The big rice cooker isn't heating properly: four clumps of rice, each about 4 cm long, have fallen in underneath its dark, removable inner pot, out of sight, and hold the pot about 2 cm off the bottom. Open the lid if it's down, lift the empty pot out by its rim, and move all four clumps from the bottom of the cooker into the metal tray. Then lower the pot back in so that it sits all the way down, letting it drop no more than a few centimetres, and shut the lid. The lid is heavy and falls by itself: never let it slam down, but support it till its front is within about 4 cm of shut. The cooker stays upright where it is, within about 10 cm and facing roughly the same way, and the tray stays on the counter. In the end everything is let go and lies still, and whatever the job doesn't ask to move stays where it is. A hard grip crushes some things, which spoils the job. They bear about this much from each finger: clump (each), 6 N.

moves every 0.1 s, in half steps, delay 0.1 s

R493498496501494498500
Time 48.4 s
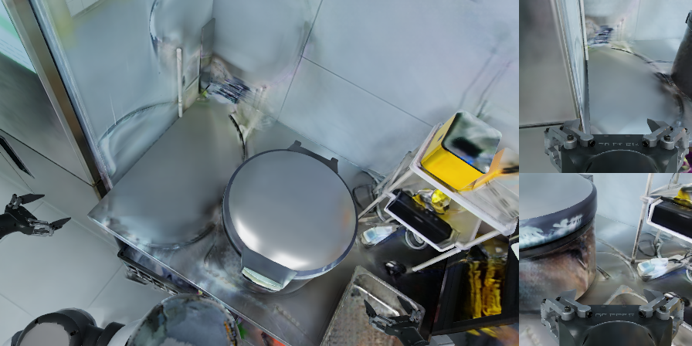C558 R629733296491560580599499511102e588695160 L404733349549559565581498441102e373698211

R484496492503490495500
R469490483506480490500e482468486
R453486476509470486500e477468483
R437484468512460481500
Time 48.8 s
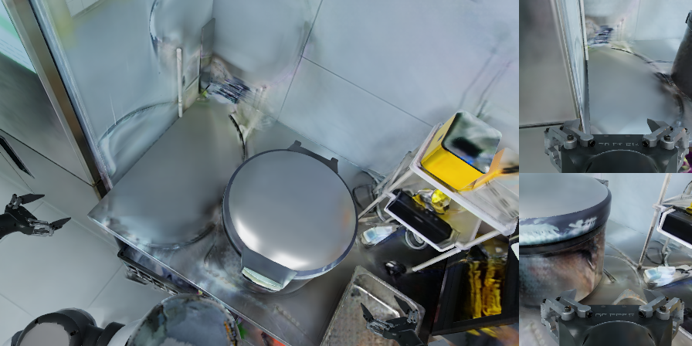C558 R623731293483557580596492526102e586693158 L404733349549559565581498441102e373698211

R424480467517454477500
R421476472521452476494
R418476476523452478494
R416476485527454477493
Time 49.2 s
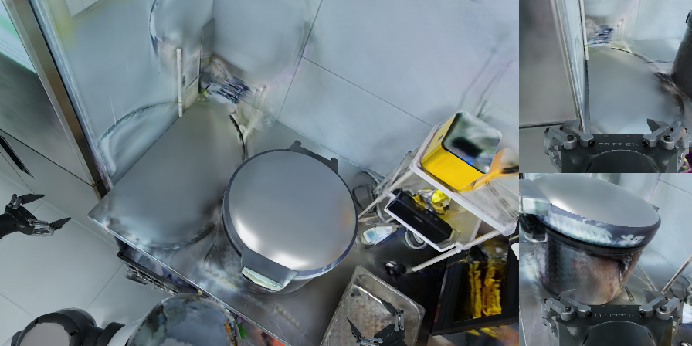C558 R606726287464550579579471554098e581694156 L404733349549559565581498441102e373698211

R415476490529454476500
R413474496532456478500e496512501
R414474502534456479500e505504503
R411478507535458481495
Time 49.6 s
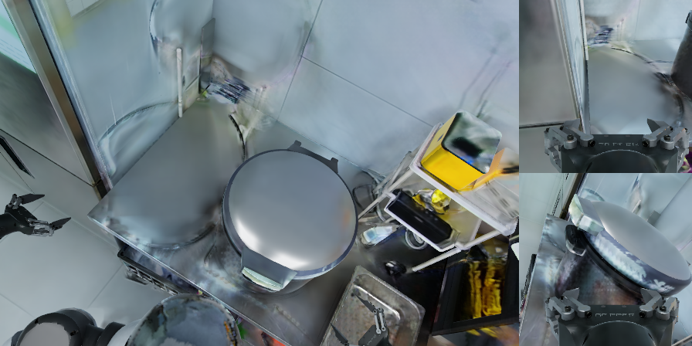C558 R589721286447539575552446566095e580699157 L404733349549559565581498441102e373698211

R409478514537458481495
R408476520539460482494
R407474524541460482500
R418476526538468487500
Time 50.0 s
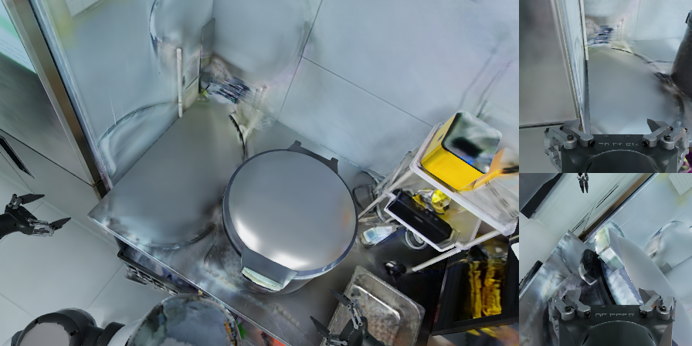C558 R572716289431528567525423558088e583707160 L404733349549559565581498441102e373698211

R429478523535472490500e520572540
R450486516523480492500e513568536
R468488514515488494500
R485494506508494498500
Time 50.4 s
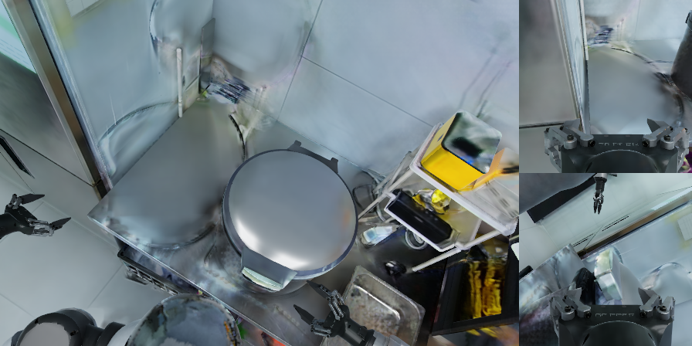C558 R561713293424522561513413547088e586716166 L404733349549559565581498441102e373698211

R494496501
hold
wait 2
R487502513
R474506527
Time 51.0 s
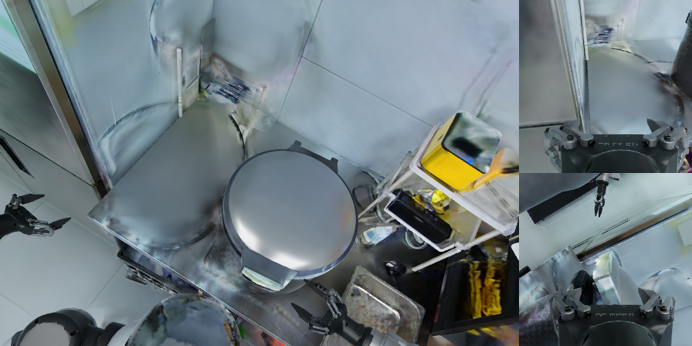C558 R560713294423521561512412546088e587719168 L404733349549559565581498441102e373698211

R453510542e510548535
R440512551e511560547
R443500545
R452492532
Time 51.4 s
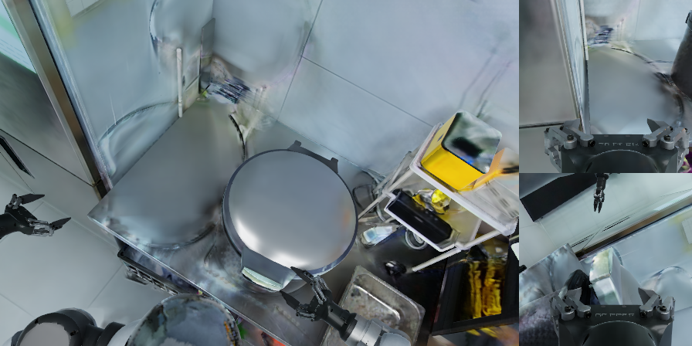C558 R551715303423521561513412546088e590726174 L404733349549559565581498441102e373698211

R475468514504498501500
R490446502505496503500e516516525
R503414503507496504500e533510535
R504388509512496505500
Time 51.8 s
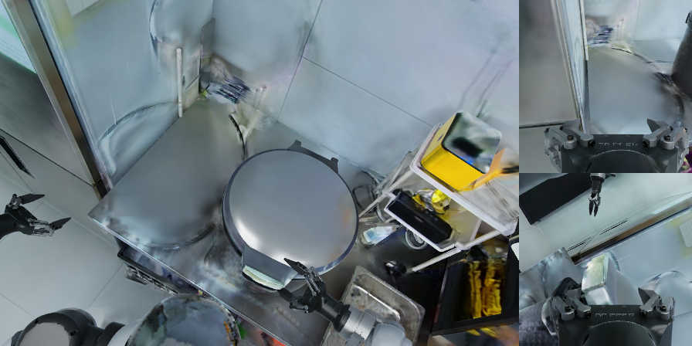C558 R549707305422518559513412545088e596727180 L404733349549559565581498441102e373698211

R509372519512498507500
R514364525511500512500
R521362536508502515500
R525364543504504516500
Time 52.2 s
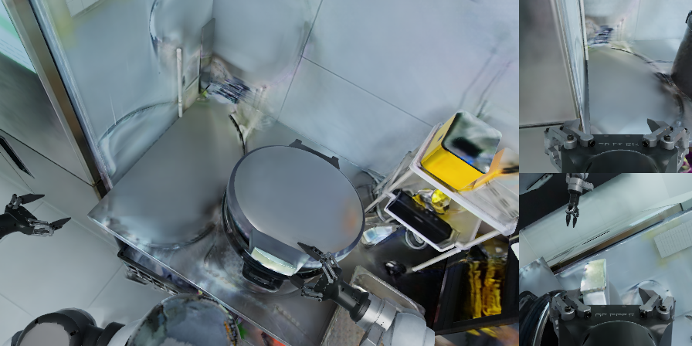C558 R551682310420509559520411541089e609721189 L404733349549559565581498441102e373698211

R529366553500506516500
R535370559498506519500
R542376570491510521500
R545384578481514523500
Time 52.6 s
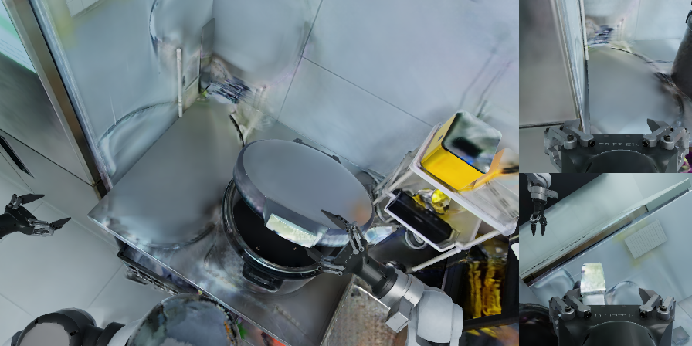C558 R557657321421501562533417544089e623706201 L404733349549559565581498441102e373698211

R549392585477516522500
R553396590477516524500
R556402598477516524500
R560410603477516524500
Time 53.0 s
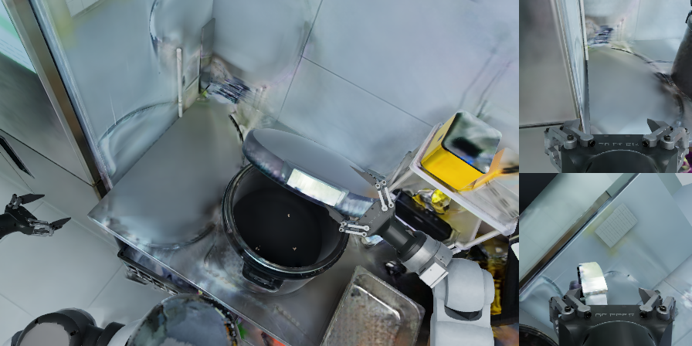C558 R565638338427501569551433554089e632685211 L404733349549559565581498441102e373698211

R557418610477518526500
R552426615478518528500
R542438624480518529500
R536448631483520531500
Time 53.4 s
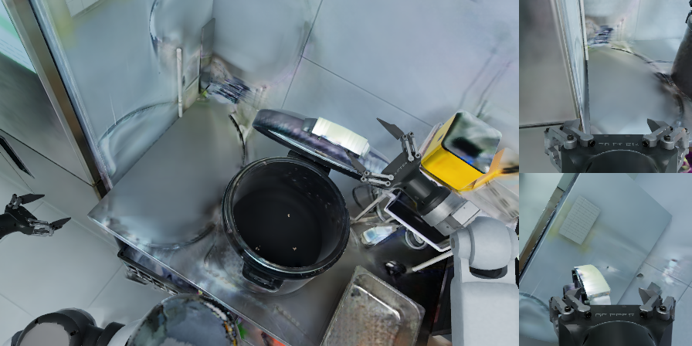C558 R575622360436498577569454556089e633665223 L404733349549559565581498441102e373698211

R534462634483520531500
R534470634485518530500
R538480633486518528506e486456588
R542486630488518528506e485466590
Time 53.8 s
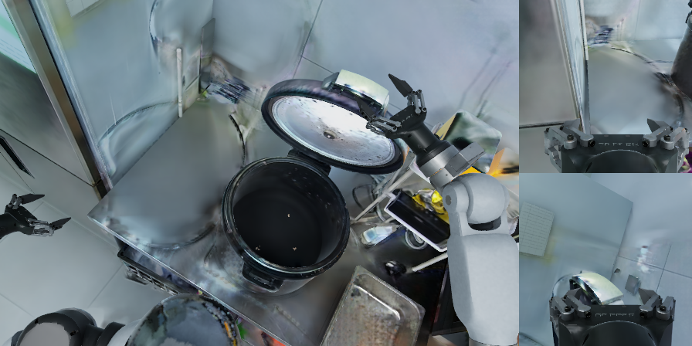C558 R581614386447493585583477550089e631651239 L404733349549559565581498441102e373698211

R542492622490514527507
R540498616493514522500
R537502604494514518500
R533506593494510518500
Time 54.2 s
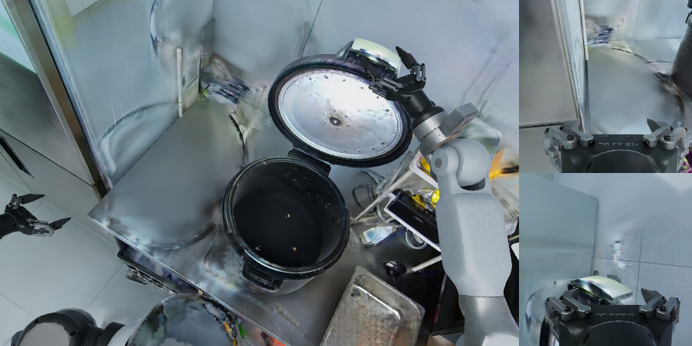C558 R589613411458489590591496542096e626646256 L404733349549559565581498441102e373698211

R531508579495508515500
R532512573495508514500
R525510560497508511505
R521510553498506509505
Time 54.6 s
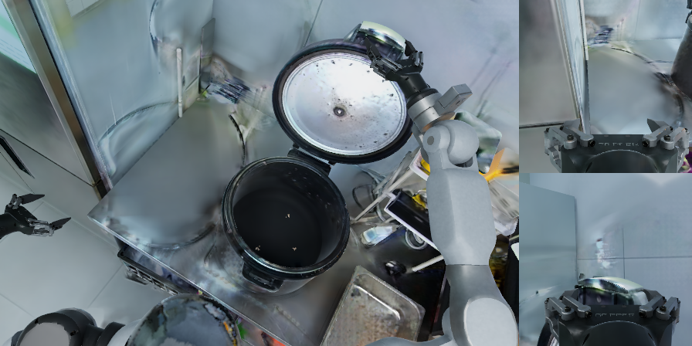C558 R594615423463488592593505538097e623645266 L404733349549559565581498441102e373698211

R511508536497504505500
R508506527499502504500
R503502514
R499502504
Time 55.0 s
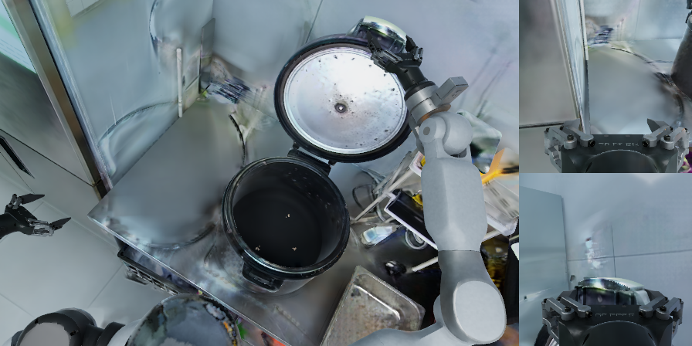C558 R596616429465488593593508536101e621645270 L404733349549559565581498441102e373698211

hold
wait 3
R507500486 L511498502502506501500
R517502469 L521496503505510503500
R541506432 L547494507512522507500e482464512
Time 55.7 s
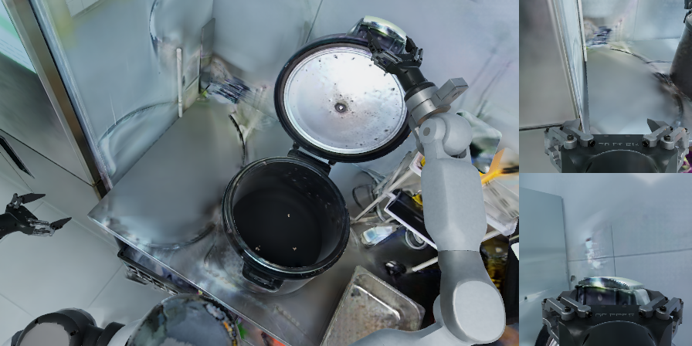C558 R597616426465487593593509536101e623647267 L405733350550558564579500438102e371697212

R558512406 L568492510517532512500e475460523
R563524392498504490500 L591492511523542517491
R549536394497506480500 L604486512529548520491
R525550406497508464495 L608484513532548521488
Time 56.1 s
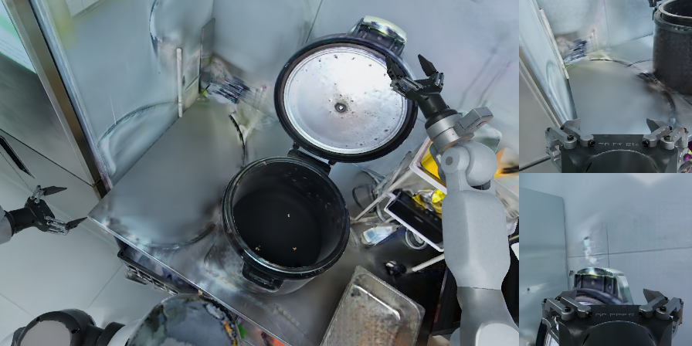C558 R609620407466491594594502534101e629651250 L422730352560554559558521421096e367693219

R513564419497510451495 L606484514534544521493
R501572426495510444491 L606484514538542522491
R501574428494510440494 L604484512539542524494
R497574429492508440492 L604484512539540524491
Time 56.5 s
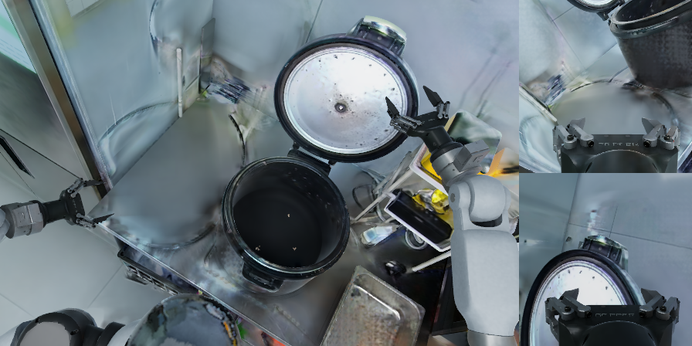C558 R611634392474506596590465527093e633657234 L442727356568550553527550418085e361694231

R493572430490504441494 L600484513541538525494
R494572432489502439491 L599486509541536527492
R494572432489500439494 L597484510541536527494
R492574432488496441492 L595484508542534529492
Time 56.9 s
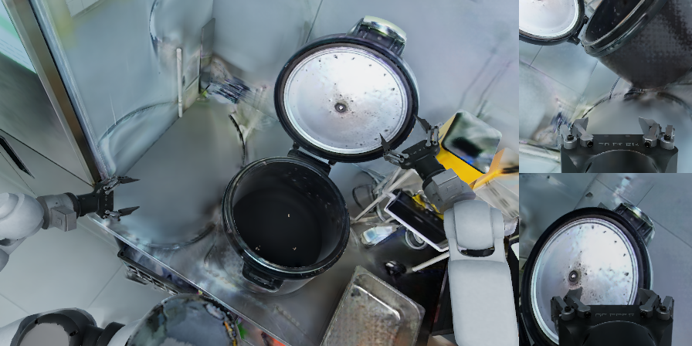C558 R611650378483524596566431529084e633664223 L461724359572549550495575434077e357691246

R490574434486496442494 L591486511542532529494
R491574436484494442491 L591488509542532531492
R485572438484490442494 L586488508543530533495
R485572438482488443492 L584486509541530533493
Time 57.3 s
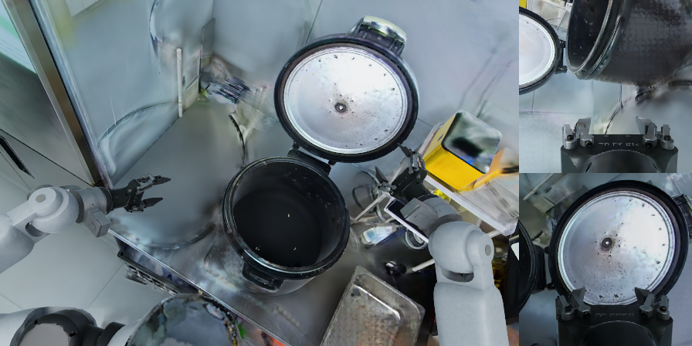C558 R610667363495542591524412542074e633673217 L480721363571550550460586469068e356685270

R483574438480486443494 L584486509541530533495
R482572441480482443491 L581486511541528535492
R482574441478482444494 L578488508540526538495
R482574441475480446492 L576486508540526538493
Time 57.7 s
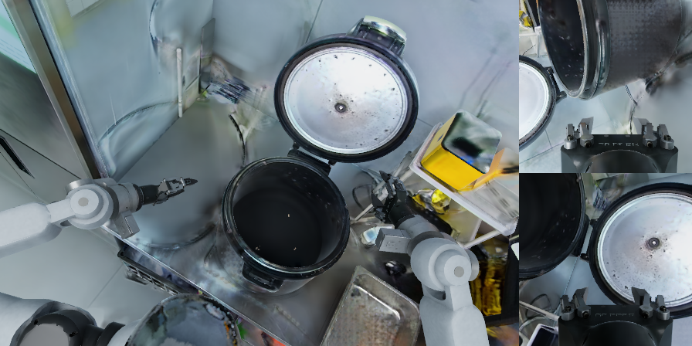C558 R609680353504554584487417554065e633678214 L494720366567553552438578499061e360679291

R478574444475478448494 L575484511538526538495
R481572445473476449492 L573486513536526541493
R478576444471474449494 L570484516537524543495
R479578445470474452492 L568486517537524543493
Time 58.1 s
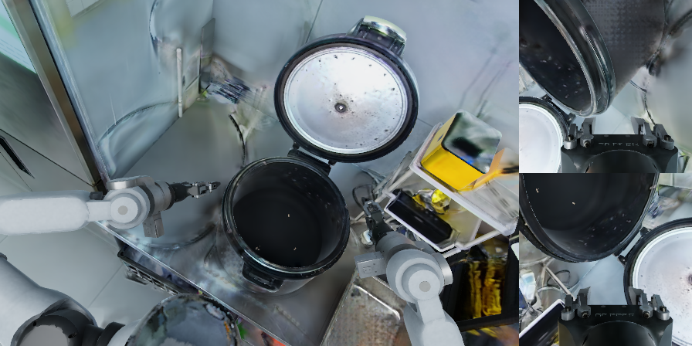C558 R605695341514566574449441563057e633681213 L508717368560558555421553531054e373669313

R474580444468472454494 L568486517535524543495
R475576446467470457492 L555492516530520538494
R476572450468472460494 L546490514526516533500
R481552465476480471495 L529496511516510523500
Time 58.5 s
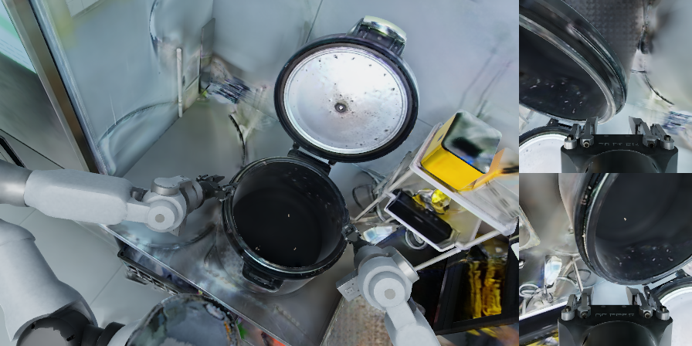C558 R601710330523576561424475559048e633679214 L520715370552561560417521552047e389659328

R486536477483486481500 L522496507510506514500
R495518489492494492500 L506498509506502507500
R499508496 L503498503
hold
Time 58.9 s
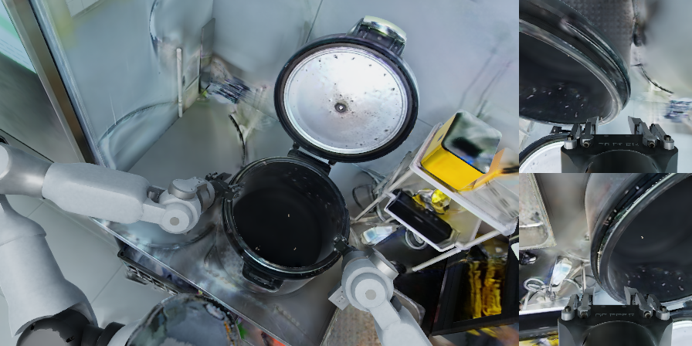C558 R599714328525578557419485556046e633676216 L523715371550561561418513555047e396655332

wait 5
R503510503 L503510503
R505520505 L504518509
R508540508 L508536517
R512552514 L513544521
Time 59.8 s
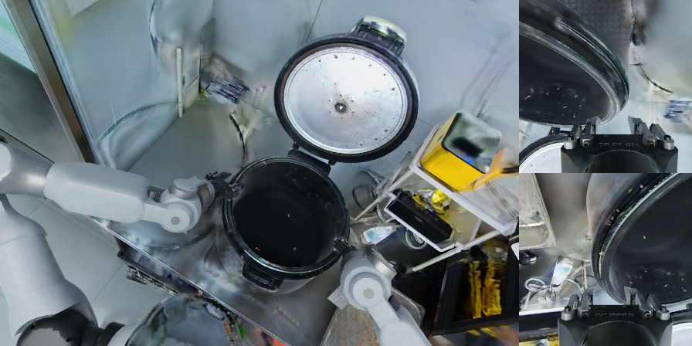C558 R601717329526577558418485556046e633676215 L523718373550561562418513555047e397656333

R507552511497500503495 L511544518499498502495
R506544507497500503495 L510536514498498500495
R506526507498500500493 L508522508498500500492
R503516503500500502495 L503516503498500500495
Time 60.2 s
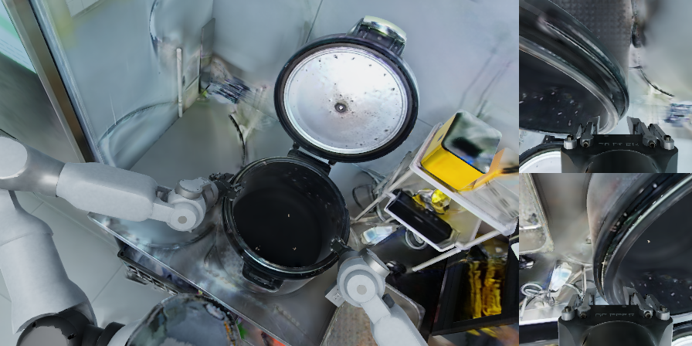C558 R602726331525579557418486556040e633677215 L525725377549562561417513554041e399658335

R503506503500500500460 L504506499500500500460
R500506500500500500462 L501506498500500500462
R500502500500500500473 L501504498500500500473
R502502500500502500483 L500504500500500500483
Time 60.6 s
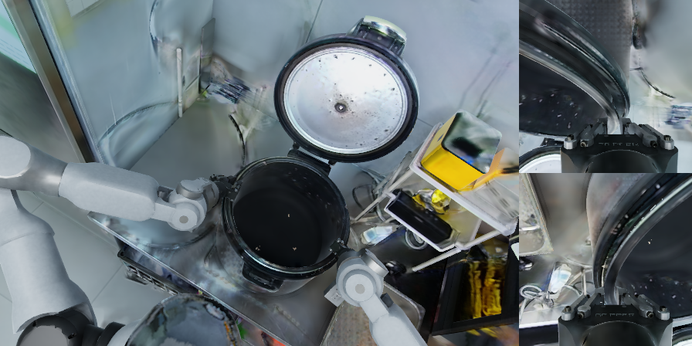C558 R602727331525578557418485556018e633678215 L526725376550561561417513555019e400659335

R502500500500502500483 L500504500500500500483
R502500500500500500483 L500504500500500500483
hold
hold
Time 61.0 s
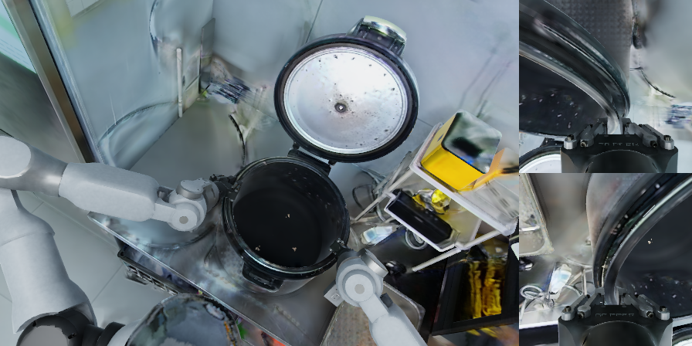C558 R602727331525578557419485556018e633678215 L526725376550561561417513555019e400659335

hold
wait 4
R502494501 L500496502
R503488503 L500490502
R503458503 L500460502
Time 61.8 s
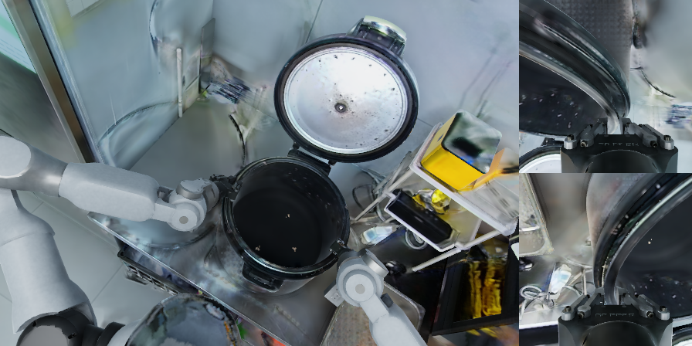C558 R602727331525579557419485556018e633677215 L526725376550561561417513555019e400658335

R503430503 L501432504
R505390505 L503388505
R506366509 L504364507
R507350511505502497490 L504346509505500497490
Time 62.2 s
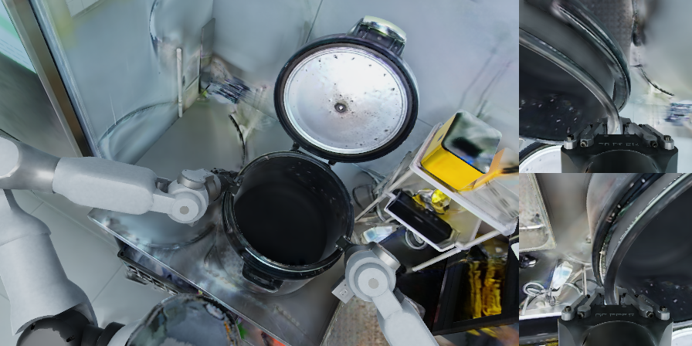C558 R601708330524581554419486556018e633668218 L525707375549564559417512555018e399650332

R507346513507502496490 L505342511505498497490
R507344513508500498490 L505338511505498497490
R507346511506500499490 L505340511507500494490
R487364515506504499490e456382490 L489358521507500494490
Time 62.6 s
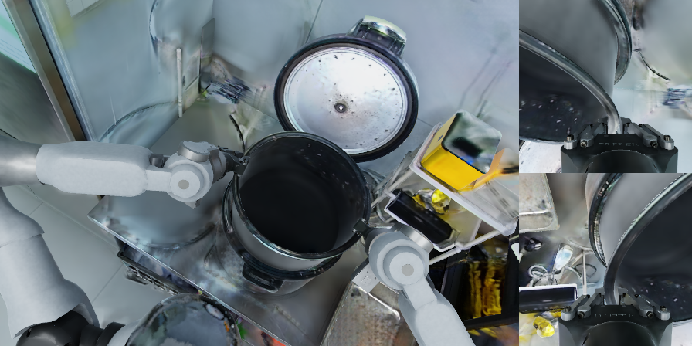C558 R602684331523580555418486556018e630654220 L525684376549564559417512555018e397643327

R470384520508504498490 L472376529505500497490
R430428533508506500490 L435414546505502497490
R400458545508506500490e426372524 L410442561507504496490
R378482550506506499490e405362533 L389466570505504497490
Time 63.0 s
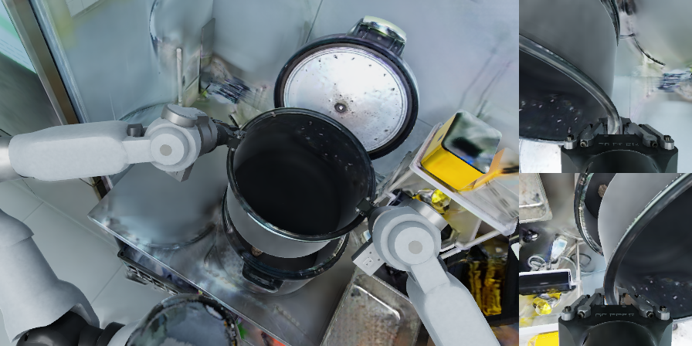C558 R589670336525579556420484558018e619632223 L513669383550563559419510557018e390643321

R380486547505508497490 L391470569505506497490
R382488549506506499490 L393470567505504497490
R386488548506506499490 L395468566505504497490e449434389
R388488547e390422549 L395468560505502497490
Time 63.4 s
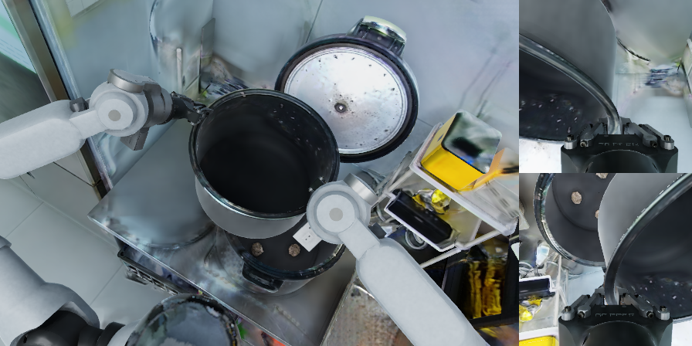C558 R566670345529578556424483563018e600611233 L493668396553562558422509562018e377646309

R388488549e388432546 L388470556e480422392
R396484539506496499490 L384474532505494497490e479454404
R402486528504494499490 L388478513505490497490
R404490519502488500490 L385486493503486497490
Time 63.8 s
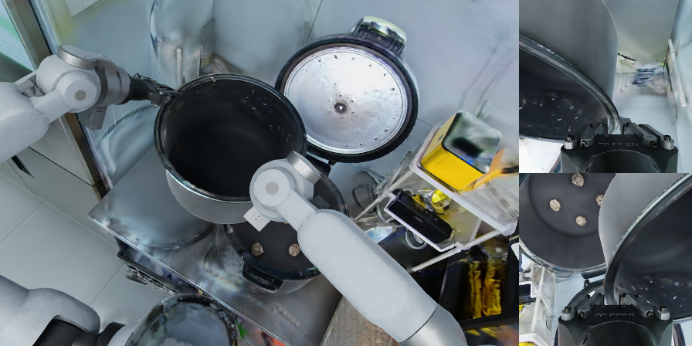C558 R545669352528577557423483561018e583600242 L472666401553561559421510561018e372635288

R405492517501486498490 L382492481501484496490e474494399
R404492513500482498490e451486526 L377492468503480497490e478494384
R404492511499480496490 L373496461503478497490
R399494510499480496490 L370500455501478496490
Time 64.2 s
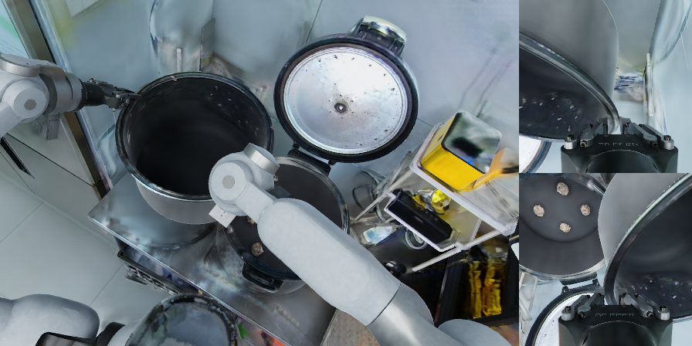C558 R526669354523577559416485552018e573597249 L447669394547561564415513550018e367635268

R393498509499478496490 L365506452501478496490e502500372
R405528508498480499490e467502551 L381532457501480498490e509500385
R421554507498484499490e477508557 L403556464502482500490
R442594499498490499490 L431594471500488500490
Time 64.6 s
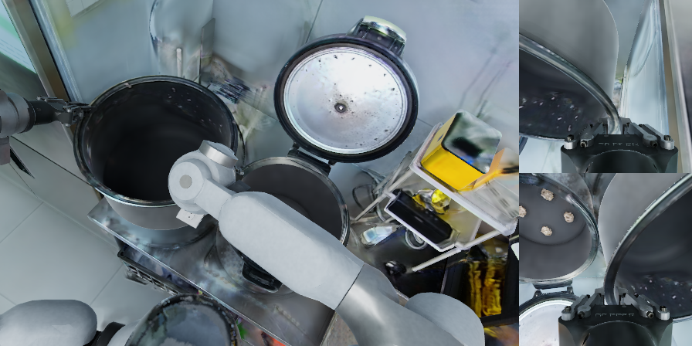C558 R508675355516578560409488540018e565597257 L425677385540561568409516539018e367637248

R455614494498492499490 L449610477500492500490e517490453
R467622491498494499490e486526577 L460618479500494498490e525472465
R465624492498494499490e489536593 L458618477500492500490
R469628491498494500490 L465618482500494500490
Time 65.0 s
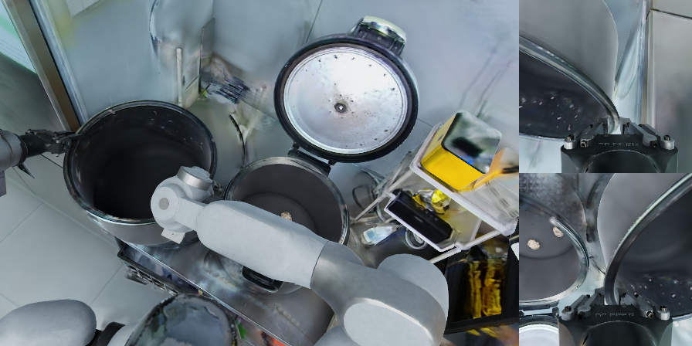C558 R500698355514579560408489537018e561602272 L415702381537562569407517534018e368637241

R476628493 L472614484500496502490
R489628497500498502490e516586626 L484606494503496503490e494498528
R492634494499498504490 L491604498503498503490e492496543
R498624490 L498596500503500503490
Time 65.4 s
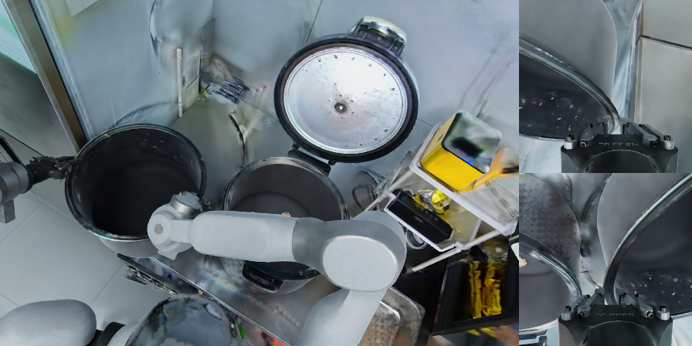C558 R497726355512578562407487534018e562619295 L411729378534562570406515532018e366639245

R498610490497500505490 L499582502
R496580493 L498554507505498503490
R497556495 L498536507e495504530
R497540497 L498522511e498500525
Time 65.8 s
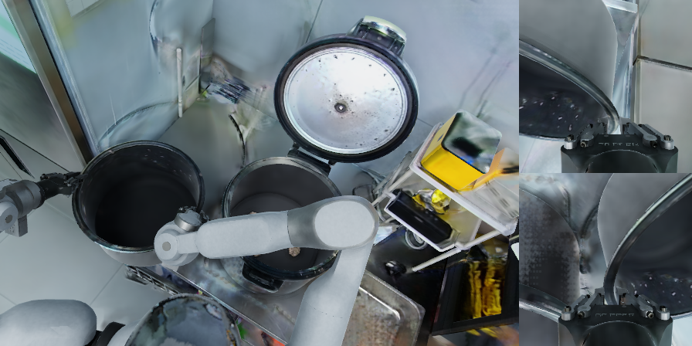C558 R497741355510578561407486534018e566636309 L411742377533563571406513532018e364641253

R499534496 L500520508
R498522499 L498508511
R498516499 L498506509
R497508497 L495506505
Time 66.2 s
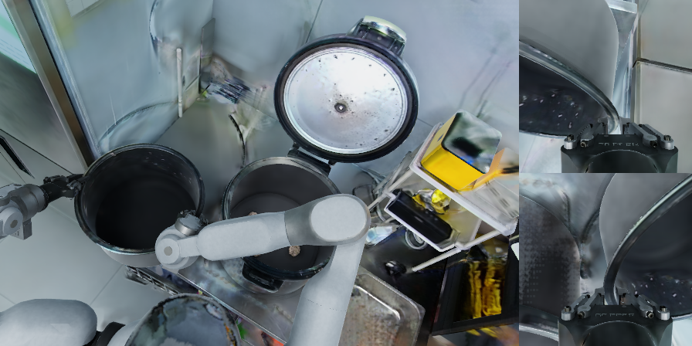C558 R497745355511578562407486534018e567641312 L412744379533561572406512532018e363641255

R497506495 L496504501
R497506495 L496504499
R497506495 L496504499
R497506495 L496504499
R497506495 L496504499
R497506495 L496504499
R497506495 L496504499
R497506495 L496504499
R497506495 L496504499
R497506495 L496504499
R497506495 L496504499
R497506495 L496504499
R497506497499500502525 L496504499
R499504496499500502525 L496504499
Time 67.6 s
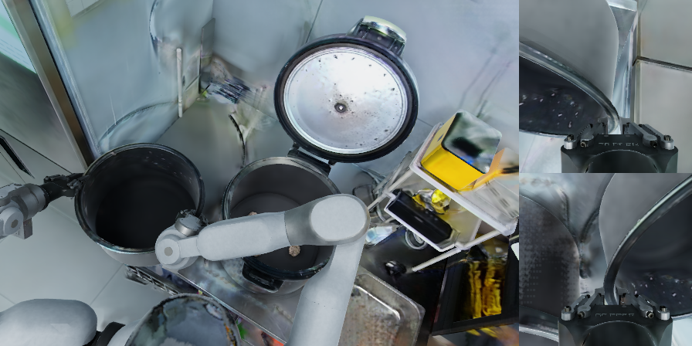C558 R497745355510578562407485534020e567642313 L412744379533561572406512532018e363641256

R497494497500500500521 L496504499
R499478502500500500507 L498504499
R493448504e513482487 L498504499
R489422507e515466478 L498504499
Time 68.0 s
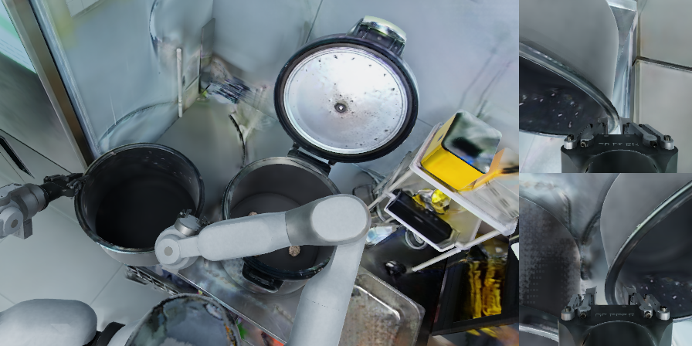C558 R497742354511579560407487534041e568640311 L412744379533561572406512532018e363641256

R490396511 L498504499
R497382513 L498504499
R526394523501504504506 L498504499
R554412528497506505506e557444437 L498504499
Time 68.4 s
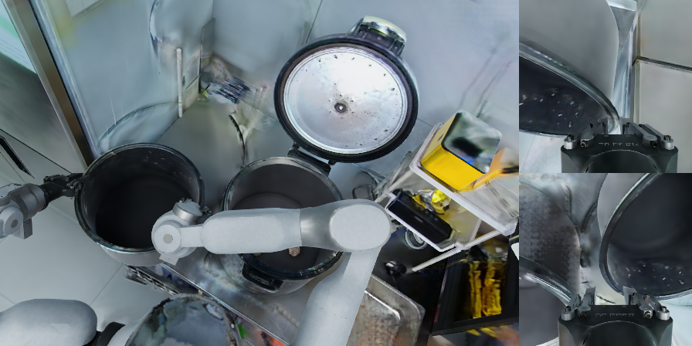C558 R498723355510580559407487534043e575633304 L411744379533561572406512532018e363641256

R593444529493514506508e577454428 L498504499
R618462529491518506505 L498504499
R629498504480524511506 L498504499
R626514486475530514500e584502439 L498504499
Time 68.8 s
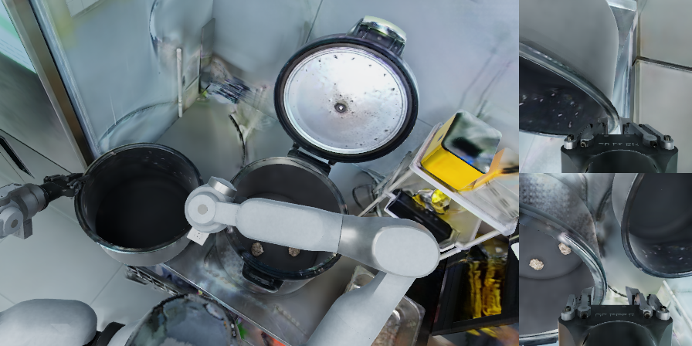C558 R519716358513586550412486546051e590629293 L411744379533561572406512532018e363641256

R622534467468536514505e568500439 L498504499
R622538458466540514500 L498504499
R619552455466536514500 L498504499
R618560459470534513500e560522449 L498504499
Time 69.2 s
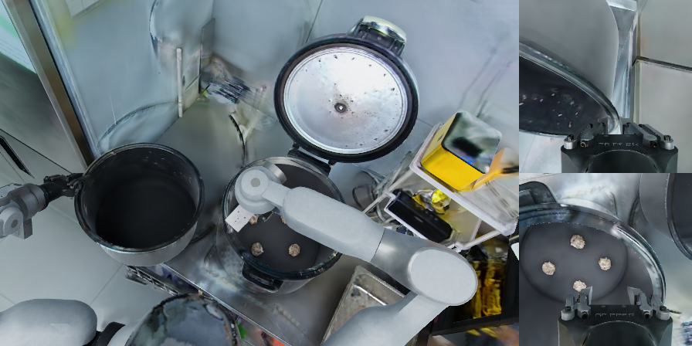C558 R543725349513596524427493568056e605632282 L411744379533561572406512532018e363641256

R613572465478526509500e549516447 L498504499
R615574474485520506500 L498504499
R610584478489514505500 L498504499
R604592479493510504500 L498504499
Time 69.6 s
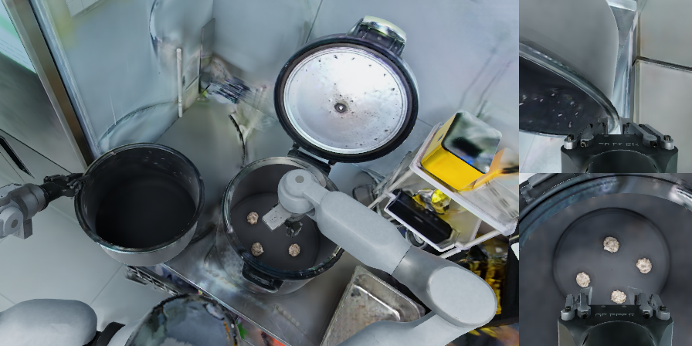C558 R565740343510599510438499578056e615639274 L411744379533561572406512532018e363641256

R586598483495508503500e531532476 L498504499
R571602487495506503500e520530491 L498504499
R550594494496504501500 L498504499
R531588499 L498504499
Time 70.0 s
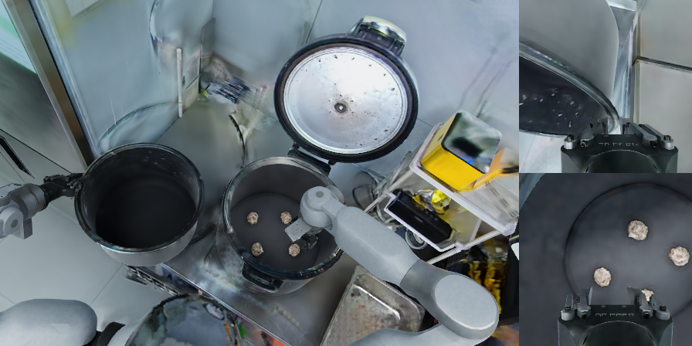C558 R580760340509599506440500580056e621646271 L411744379533561572406512532018e363641256

R513562501 L498504499
R508542500 L498504499
R503518505 L498504499
R501506506 L498504499
